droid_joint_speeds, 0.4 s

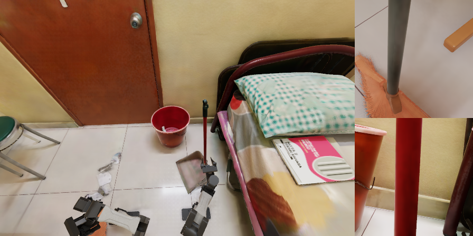R joints -35 58 16 47 -36 -8, 319 -354 197, 100 3 7, 1 -98 20, 56. L joints 71 38 59 -84 -43 -53, -51 371 213, -53 54 -65, 71 70 0, 58. Camera -86 -115 1209, 62 -3 -78, -5 -100 0

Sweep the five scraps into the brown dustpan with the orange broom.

[-0.36, -0.54, 0.01, -0.53, -0.35, -0.01, 0.25, 0.00, 0.00, 0.00, 0.00, 0.00, 0.00, 0.22]
